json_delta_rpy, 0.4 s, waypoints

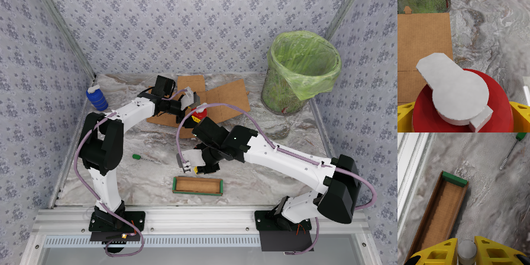R 157 13 163, 1 50 -87, 95 27 16, 13. L 392 2 136, 5 -87 -49, -100 -5 -1, 70. Camera -112 -1 853, 50 0 -87, 0 -100 -1

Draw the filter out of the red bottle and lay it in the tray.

{"right": {"position": {"x": -6.6, "y": 10.3, "z": -21.5}, "rotation": {"roll": -13.1, "pitch": 0.1, "yaw": -7.7}, "grip": 0.00}, "left": {"position": {"x": 66.2, "y": 4.0, "z": -35.3}, "rotation": {"roll": 6.1, "pitch": 2.9, "yaw": 10.7}, "grip": 0.63}}
